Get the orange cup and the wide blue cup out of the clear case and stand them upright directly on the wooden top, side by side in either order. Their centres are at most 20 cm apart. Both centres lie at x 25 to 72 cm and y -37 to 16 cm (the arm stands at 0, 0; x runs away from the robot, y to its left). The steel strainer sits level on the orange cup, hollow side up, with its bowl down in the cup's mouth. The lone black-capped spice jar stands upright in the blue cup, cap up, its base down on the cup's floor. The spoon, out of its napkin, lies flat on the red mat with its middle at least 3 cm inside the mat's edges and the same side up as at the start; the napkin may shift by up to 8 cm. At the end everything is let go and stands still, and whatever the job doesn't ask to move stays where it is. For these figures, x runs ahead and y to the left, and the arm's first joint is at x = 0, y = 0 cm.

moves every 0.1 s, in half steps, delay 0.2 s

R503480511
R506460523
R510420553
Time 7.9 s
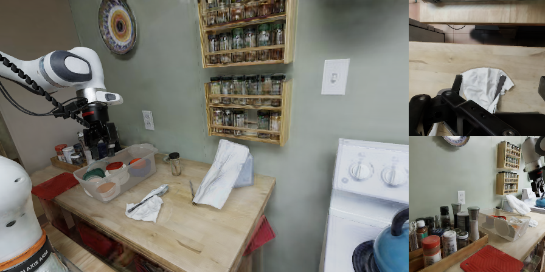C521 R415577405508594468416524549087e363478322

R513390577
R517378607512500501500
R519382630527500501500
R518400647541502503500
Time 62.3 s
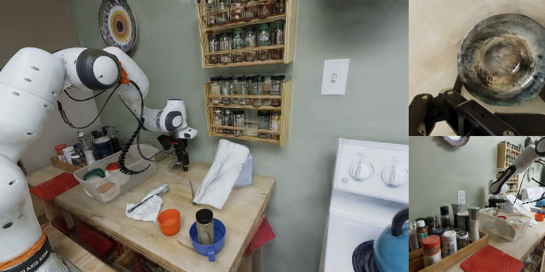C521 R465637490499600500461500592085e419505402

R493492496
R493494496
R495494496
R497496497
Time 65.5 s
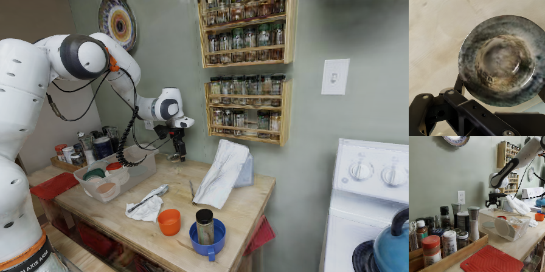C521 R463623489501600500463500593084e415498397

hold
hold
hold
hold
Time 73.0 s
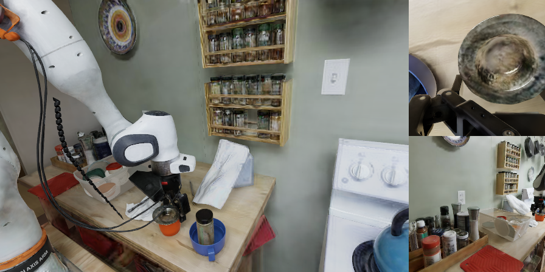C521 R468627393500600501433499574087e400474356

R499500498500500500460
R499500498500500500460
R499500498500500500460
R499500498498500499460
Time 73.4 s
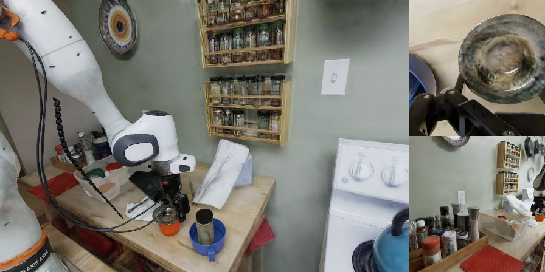C521 R468627393500600501433499574083e400474356

R499500498498500499460
hold
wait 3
R499488498
R499478498
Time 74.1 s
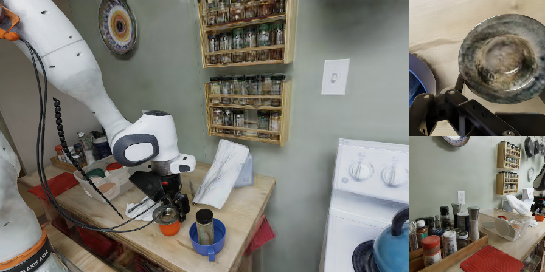C521 R468627393500600501432500574083e400474356

R499474498
R502470501
R504474501
R504480499
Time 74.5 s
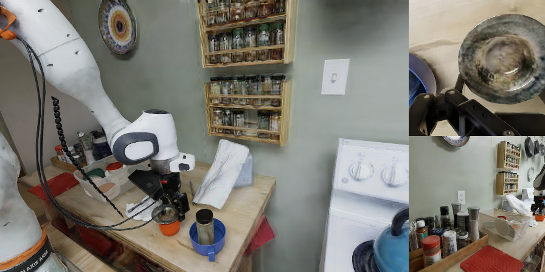C521 R467626393500600500432500573082e399474355

R502486499
R502490499
R502492499
R502492499
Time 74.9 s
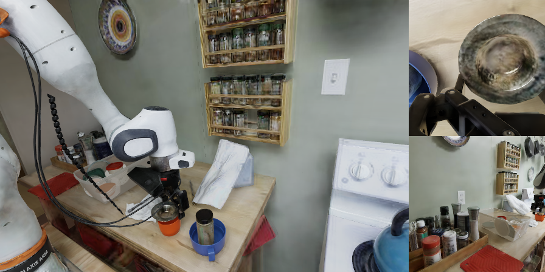C521 R468624393500600500432500573082e397474354

R502492499
R502494499
hold
hold
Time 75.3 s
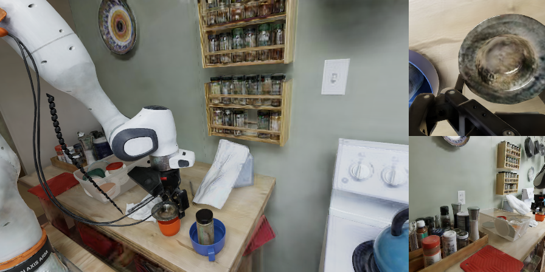C521 R468623393500600500433500574082e397473354

hold
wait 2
R504504501500500494490
R508508500499500487490
R512510501501500482490
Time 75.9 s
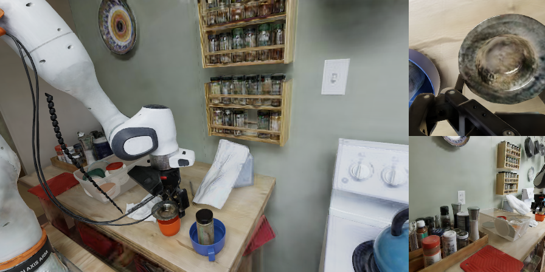C521 R468623393502600500433501574082e396473353

R512514503502500478490
R510520503503500482490
R505524504502500486490
R505530506502500492490
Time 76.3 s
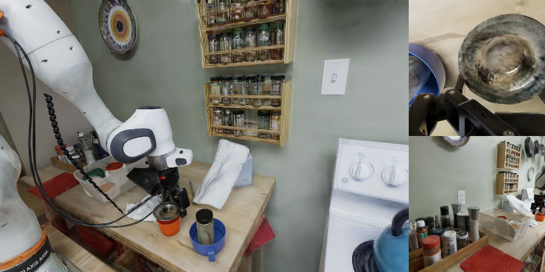C521 R470623392510599499433508574082e397473353

R504534507
R504530507
R504524507
R504516507
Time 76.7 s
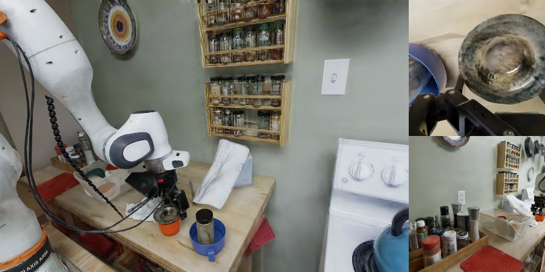C521 R470626392513599498433510574082e398474354

R506512508
R505510506502500499514
R503510503502500499505
R501510502502500501505
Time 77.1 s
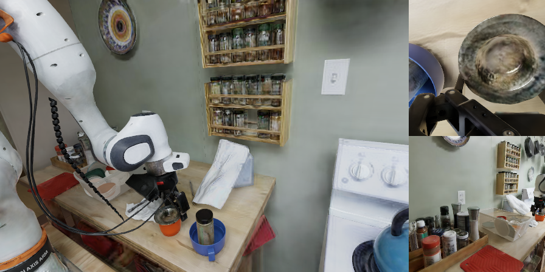C521 R471627393514599500433510574082e400474355

R498508499
hold
R504494501
R506490502
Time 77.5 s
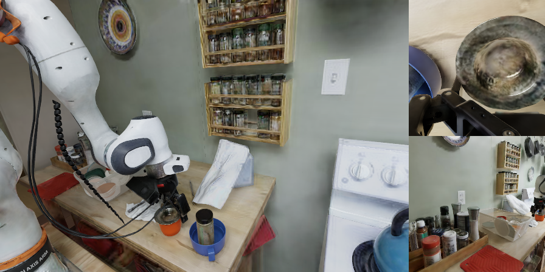C521 R470629393513599500433509574087e402475356

R504492501
R502492499
R499494498
R499494498
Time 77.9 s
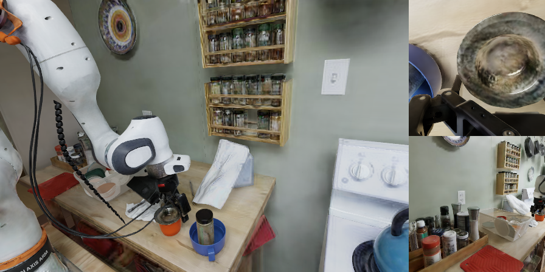C521 R471629393514599500434509574087e402475356

R497494497
R497496497
R495498496
R495500496
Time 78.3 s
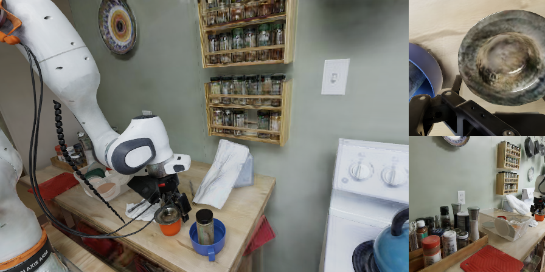C521 R471628394514599501434509574087e402475356

R493500496
R495500496
R494500498
hold
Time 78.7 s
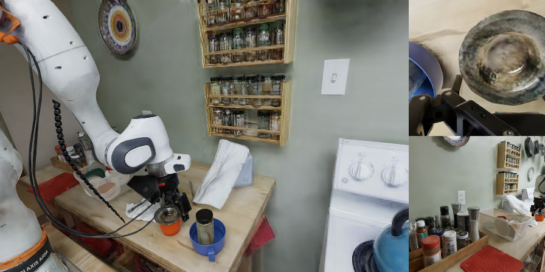C521 R471628393514599500433509574087e401475356

hold
hold
hold
hold
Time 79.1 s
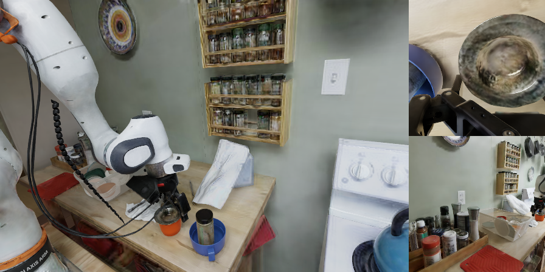C521 R471628393514599500434509574087e401474356

R513500512
R525498522
R527470522
R527446522
R510406522
R494374521
R446382534499498502460
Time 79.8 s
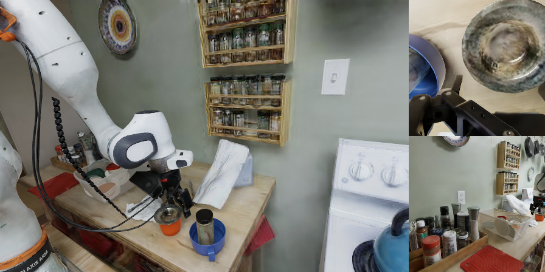C521 R474623395513599500434509574087e396474353

R406404546501496504460
R367444557502496509460
R345474559502498509460
R337494559501500511466
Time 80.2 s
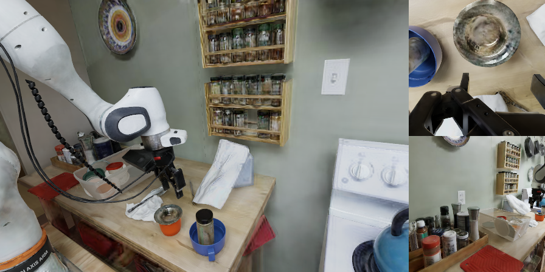C521 R463607401509600500432506573064e382472345

R337500559499502510476
R350520557500504508486
R361540556500504508500
R403570539501504504500
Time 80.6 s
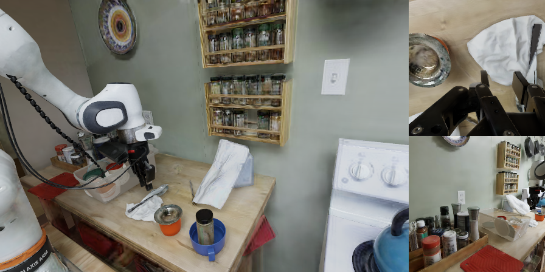C521 R435608412501600500429501571029e373473339

R440594528
R476592518500506500500
R494582515500506500500
R501556517500506500500
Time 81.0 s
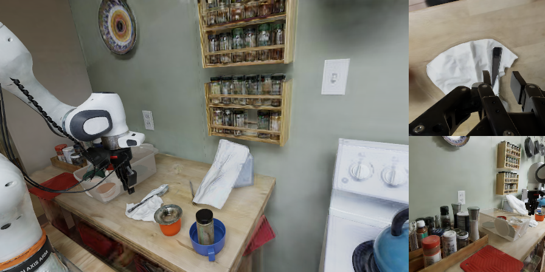C521 R425617414500600501429500570029e375473341

R505534520500506500500
R505518518501506498500
R507508521502506499500
R508506521503506497500
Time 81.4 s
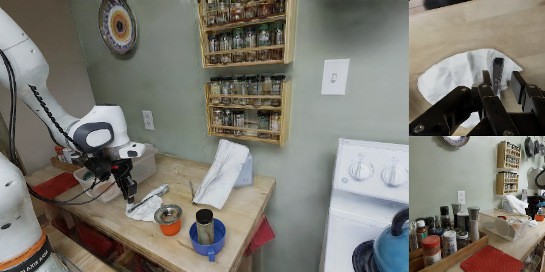C521 R424623414499600499429500571029e380472347

R508506521503506497500
R505506518
R503506511
R505506506
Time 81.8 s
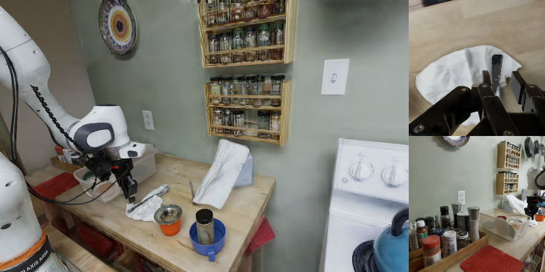C521 R424623416500600501431499572029e381472349

R504504501
R505500497
R503498497
R503498497
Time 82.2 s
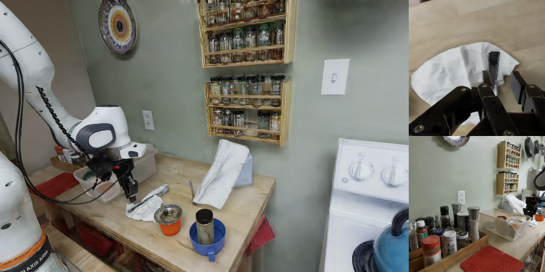C521 R424624417500600501432499573029e382472350

R501498496
R501498496
R501498496
R501498496
hold
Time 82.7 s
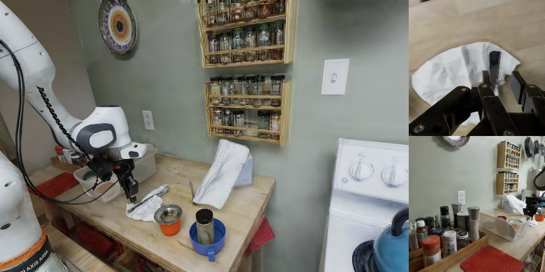C521 R425624417500600501431499573029e382472351

hold
R506514502500500500494
R510530507500500500494
R510542507
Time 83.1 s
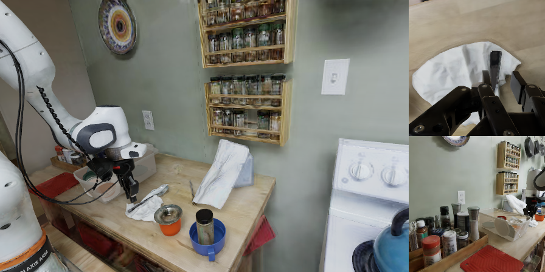C521 R425624417500600501431500573028e383472352

R508550509
R504550507
R502546509
R500540508
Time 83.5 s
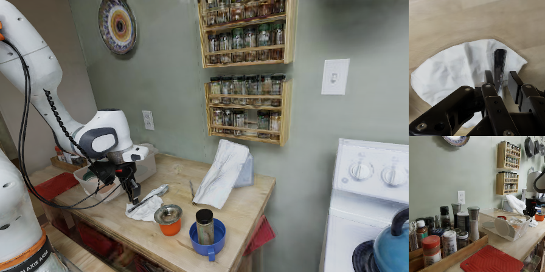C521 R426628417501600501431500572023e386473356

R500536508
R500526508
R500518508
R502512507
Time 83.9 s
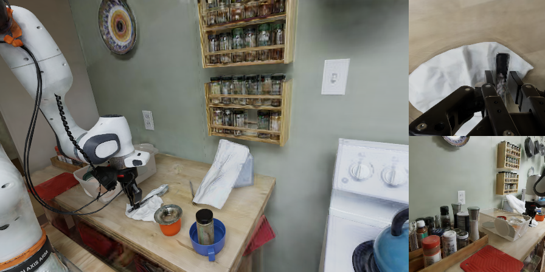C521 R426633417501600501431500572023e390474361

R502508507
R502508507
R501508504
R499506502
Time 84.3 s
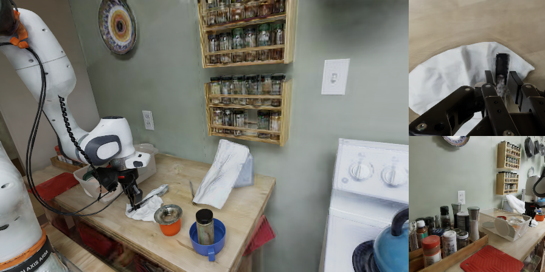C521 R427634417501600501431500572023e392474362

R499504502
hold
hold
hold
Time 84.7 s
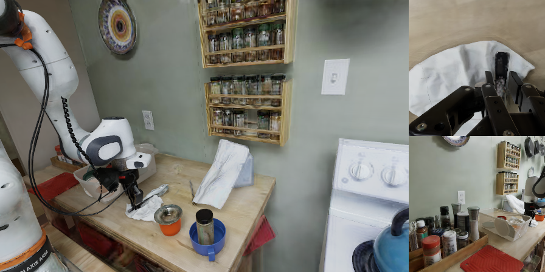C521 R427634418500600501431500573023e393474363

hold
R499502498
hold
R499502498500500500476
R499502498500500500476
R499502498500500500479
R499502498500500500486
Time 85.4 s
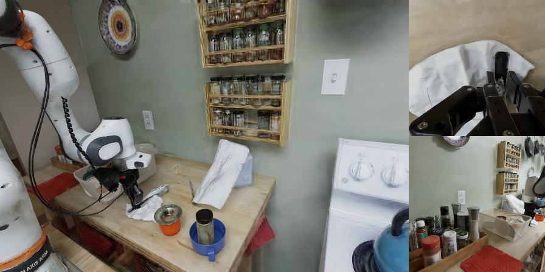C521 R427634418500600501431500573014e393474363

R499502498500500500486
R499502498500500500486
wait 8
R502492494494500505490
R505482491491500510490
R508472488485500515490
R511464484482500518490
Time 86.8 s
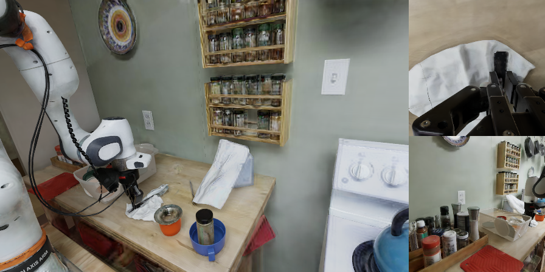C521 R427634418500600500431500573014e393474363

R515456484484500520490
R518448489486500521490
R527446485489498518490
R532444482494498513490
